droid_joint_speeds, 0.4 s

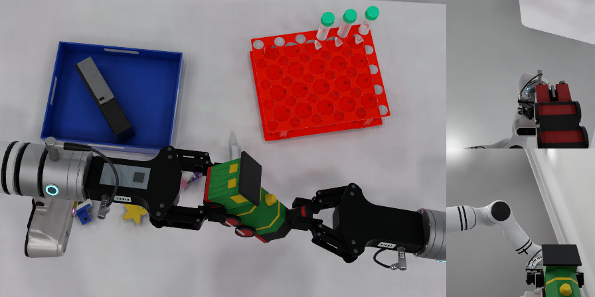R joints 59 87 -52 63 79 111 -159, 272 -59 296, 14 98 13, 95 -10 -30, 16. L joints -77 -81 55 -60 106 106 138, 292 38 327, -11 -99 -4, 95 -9 -31, 48. Camera 172 31 932, 27 0 -96, 0 -100 0

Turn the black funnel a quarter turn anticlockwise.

[0.18, -0.26, 0.04, 0.24, -0.21, -0.20, 0.03, 1.00, -0.19, 0.09, 0.10, -0.03, 0.06, -0.05, -0.15, 0.94]
